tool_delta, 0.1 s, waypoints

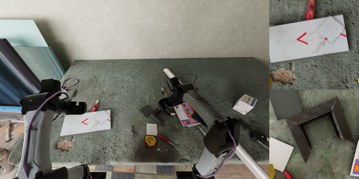R 221 631 474, -11 94 32, 93 -1 36, 94. L -333 502 358, -3 86 51, 100 3 1, 94. Camera 822, -1 71 71, 100 1 0

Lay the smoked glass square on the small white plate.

R524480526499504501500
